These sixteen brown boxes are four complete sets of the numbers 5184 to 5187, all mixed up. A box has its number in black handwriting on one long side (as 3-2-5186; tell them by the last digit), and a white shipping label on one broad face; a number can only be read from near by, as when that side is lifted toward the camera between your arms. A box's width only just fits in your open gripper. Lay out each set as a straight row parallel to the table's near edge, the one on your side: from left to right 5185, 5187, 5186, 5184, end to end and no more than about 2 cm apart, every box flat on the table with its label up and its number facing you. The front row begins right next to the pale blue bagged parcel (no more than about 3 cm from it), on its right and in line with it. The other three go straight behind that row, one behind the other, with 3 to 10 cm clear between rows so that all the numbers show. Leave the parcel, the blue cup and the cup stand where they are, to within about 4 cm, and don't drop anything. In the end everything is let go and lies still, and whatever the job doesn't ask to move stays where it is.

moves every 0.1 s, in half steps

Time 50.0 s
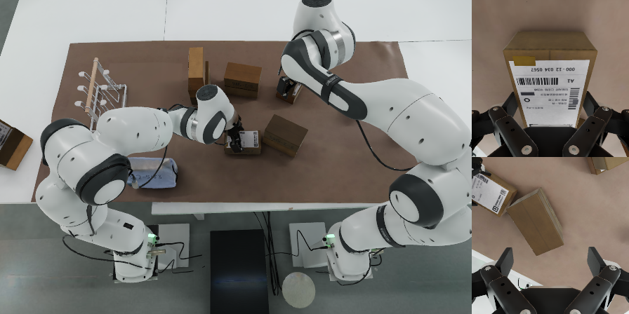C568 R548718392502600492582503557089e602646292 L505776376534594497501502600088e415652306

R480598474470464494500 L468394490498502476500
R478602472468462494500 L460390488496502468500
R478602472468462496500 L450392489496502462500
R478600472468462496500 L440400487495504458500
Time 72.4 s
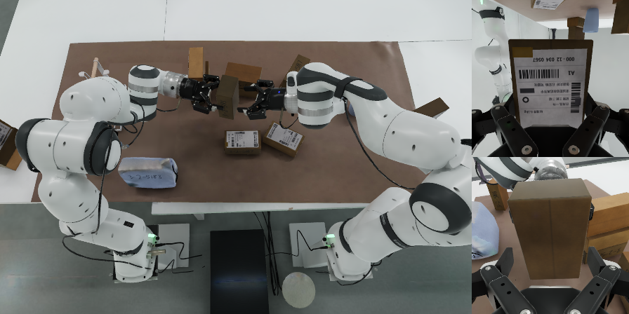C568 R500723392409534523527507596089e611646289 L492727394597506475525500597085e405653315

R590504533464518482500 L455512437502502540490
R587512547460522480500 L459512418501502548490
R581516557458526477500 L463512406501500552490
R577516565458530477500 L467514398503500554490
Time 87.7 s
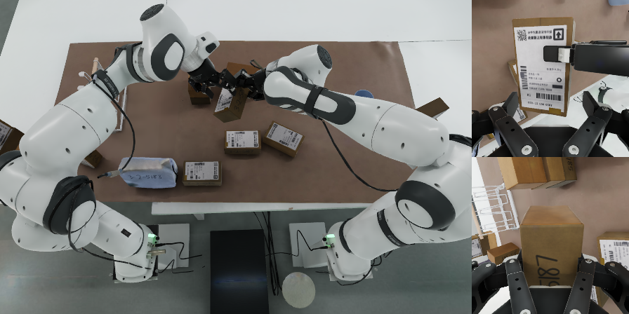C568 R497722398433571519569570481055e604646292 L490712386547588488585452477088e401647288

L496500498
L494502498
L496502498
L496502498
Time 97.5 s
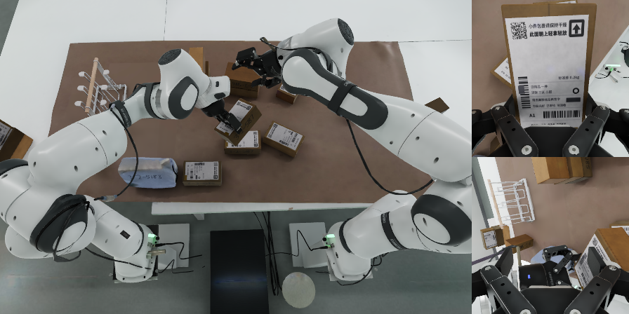C568 R501697395431570518567572482089e610646283 L496734366543589485561459433085e399646281

R532482506500504496500 L487548424534546522490
R532482506500504496500 L487546426534546522490
R528484504 L489544428532548522490
R518488500 L489544428530548522490
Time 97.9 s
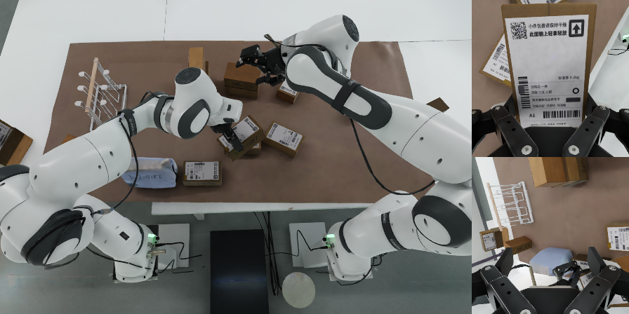C568 R505695396432571519568571481089e611646282 L497739354530595488547474416085e398647277

R506494496 L489548434528550524490
L487550440528550524490
R496504498 L487558452526550524490
R498506502 L488564460524552522490
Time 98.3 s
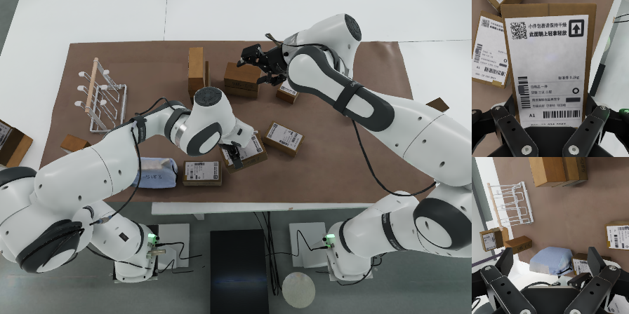C568 R505694395432571519568571481089e611646281 L498746345516598493528488405085e398647275

R500506504 L488570474520548520490
R500506504 L490570486516542518490
R500506502 L494568496512534516490
R500506502 L496552504508524512490
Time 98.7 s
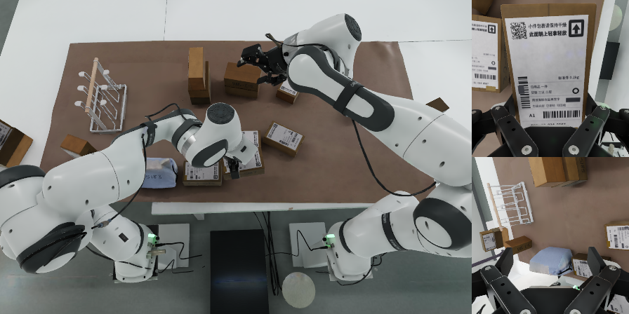C568 R505694395432571519568571481089e611646281 L497753341507600497511496401085e400647276

R500504502 L500548506506520508490
R500504502 L500542508506518506490
L500538506508518506490
L500538504508518506490
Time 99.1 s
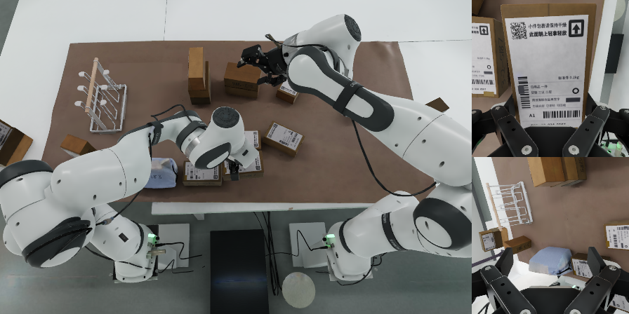C568 R505694395432571519568570481089e611646281 L497757341504600497505497400085e402647278

L500534504506516506490
R498500504 L498534504506514506490
R498500504 L498534504506512504490
R498500504 L498532506506512504490
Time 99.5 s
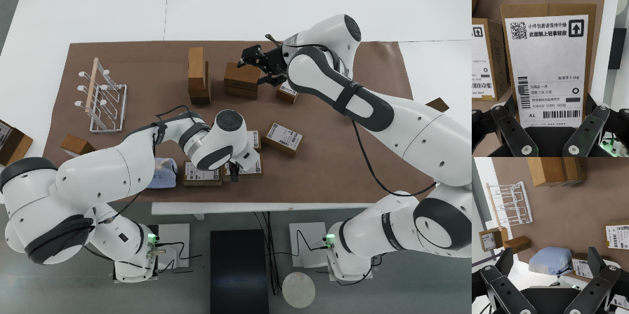C568 R505695395432571519568570481089e611646281 L497759341501600498502498400085e403647279

R498500504 L498528504504510502490
R498500504 L498524504504508502490
R498500504 L498520506504508502490
R498500504 L498518506504508502490
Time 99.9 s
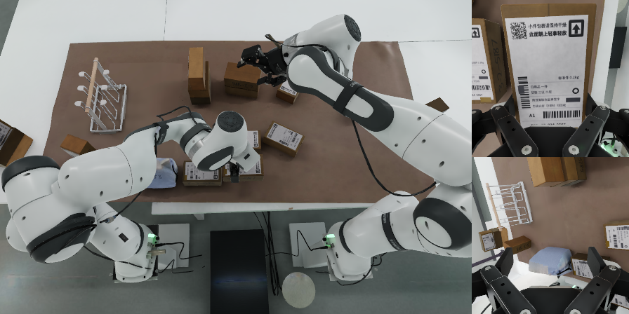C568 R505695395432571519568570481089e611646281 L497760340501600498501498400085e404647280

L498518506506508500490
L498518506506508500490
L498516504504506500490
L496512502
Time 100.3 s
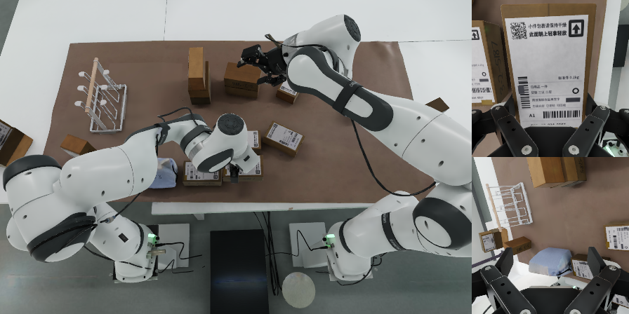C568 R505695396432571519568570481089e611646281 L497762341501600500498500400085e404647281

L496506502
L498500502
hold
hold
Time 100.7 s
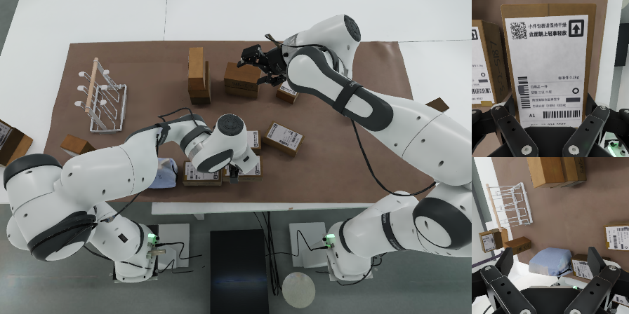C568 R505695396432571519568570481089e611646281 L497763341501600500497500400085e404647281

hold
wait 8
L500510502500500502490
L500522502500500504490
L500536502
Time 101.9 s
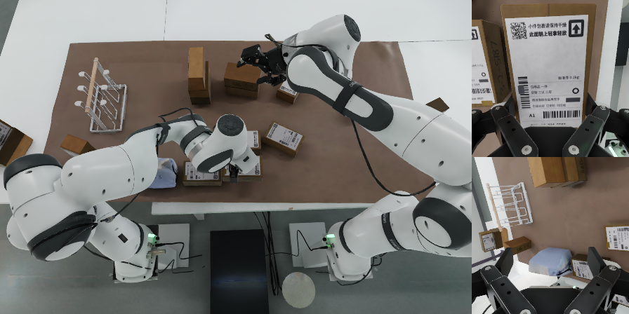C568 R505695396432571519568570481089e611646281 L496763341500600500497500400085e405647281

L500552502
L502562500
L504564500
L504550498
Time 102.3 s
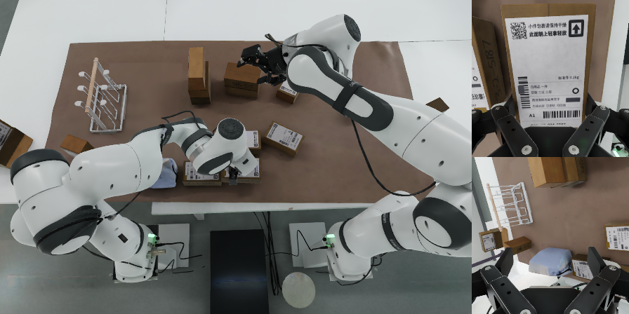C568 R505695396432571519568570481089e611646281 L496770342500600500496500400085e407647284

L506544498
L504538498
L504536498
L502534498
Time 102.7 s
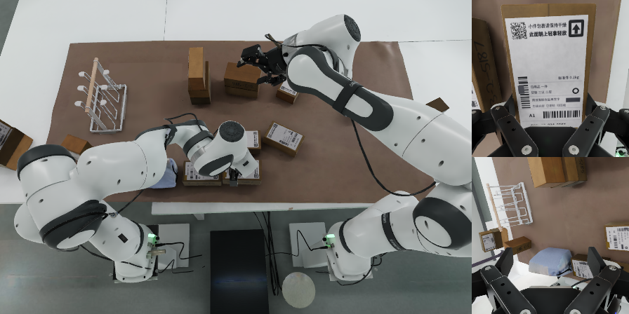C568 R505695396432571519568570481089e611646282 L496774342500600500495500400085e409647287

L502532498
L504528498
L504526498
L504526498
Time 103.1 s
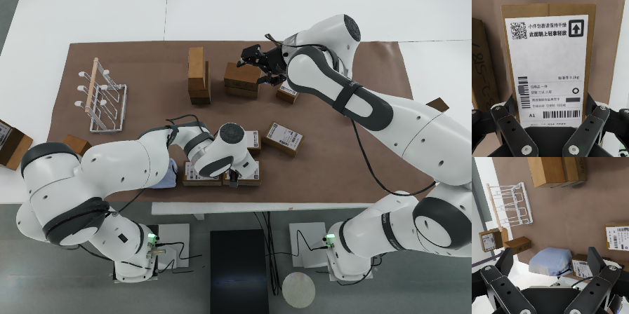C568 R505695396432571519568570481089e611646282 L496777342500600500495500400085e410648288

L502526498
L502524498
L502520498
L502516500
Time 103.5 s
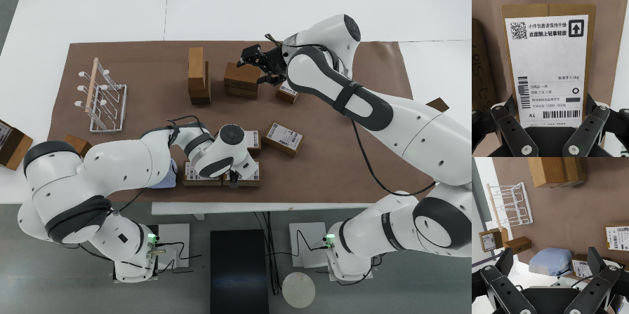C568 R505695396432571519568570481089e611646282 L496778341500600500495500400085e411648289

L502514500
L502512500
L502512500
L500510502
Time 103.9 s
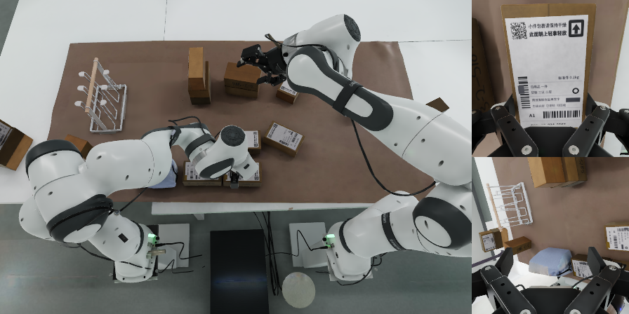C568 R505695396432571519568570481089e611646282 L497779341499600500497500400085e412648290

L500506502
hold
hold
hold
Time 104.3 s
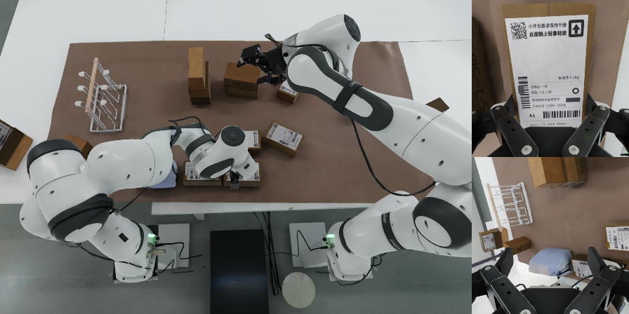C568 R505695396432571519568570481089e611646282 L497780341499600500497500400085e412648290

L500498500500502500514
hold
R504506498502498496500 L500490498
R510514496506496492500 L500482496
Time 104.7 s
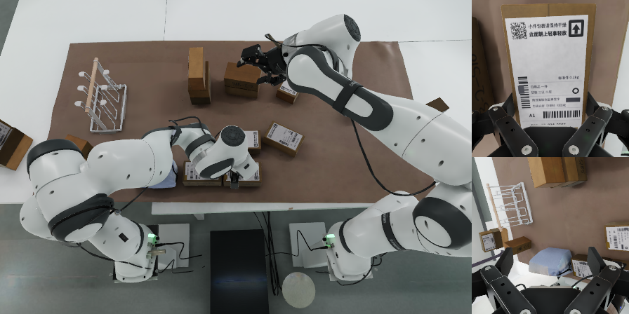C568 R505695396432571519569570481089e611646282 L497780341499600500497500400088e412648290

R518528492512490486500 L502460496
R528542488516486478500 L500440496
R538560482520482470500 L498412494
R546568477524478466500 L494390492
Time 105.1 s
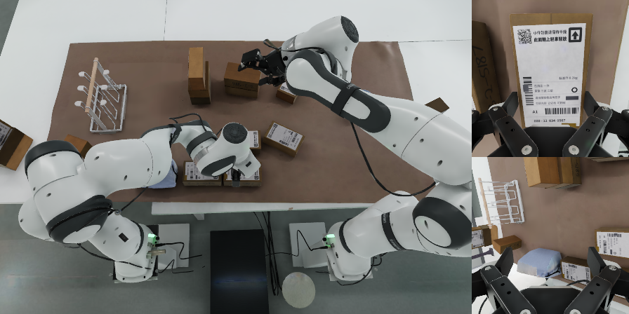C568 R507699395436574519574566491089e611646282 L498775342499600501497501400088e411648288

R542560477520480470500 L492396490
R548564475522478468500 L490390486
R556566473526476464500 L488392482
R550554475522482470500 L488414482494502498500
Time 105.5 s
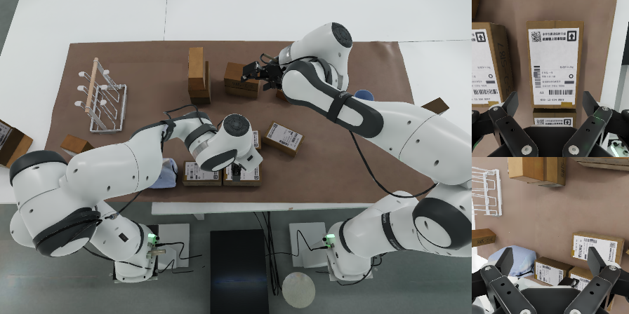C568 R510708393444581518582556505089e611646281 L498761344498600503498503400088e406647283

R556556473522480468500 L490422482494502498500
R562560471524478464500 L492430482492502496500
R570568469528472460500 L494448480492504496500
R574572465527470458500 L494462480492504496500
